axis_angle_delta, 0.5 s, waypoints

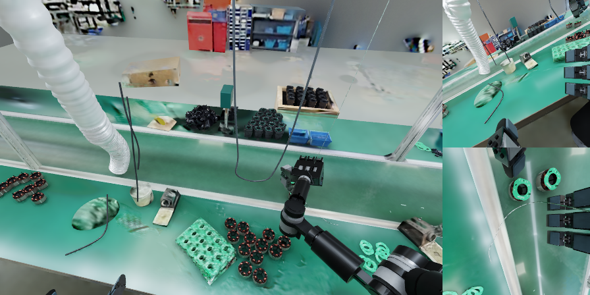R 627 -340 77, -21 -8 -97, -39 92 0, 73, tips -113 -55 138, -129 -136 137, -105 -158 137, -80 -175 129. L 218 409 141, 89 29 -35, 30 -95 -3, 114, tips -111 41 144, -161 175 130, -136 197 130, -109 215 122. Base. Camera 41 2 819, 75 0 -66, 0 -100 0

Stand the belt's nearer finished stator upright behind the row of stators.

right position: 0.0 -0.1 -1.3; rotation: -0.46 0.88 -0.12 0.1; gripper: 7.2; thumb: 0.0 0.0 0.0; index: 0.0 0.0 0.0; middle: 0.0 0.0 0.0; ring: 0.0 0.0 0.0
left position: 0.0 0.0 0.0; thumb: 0.0 0.0 0.0; index: 0.1 -0.1 0.0; middle: 0.1 -0.1 0.0; ring: 0.0 0.0 0.0
base: 0.0 0.0 0.0
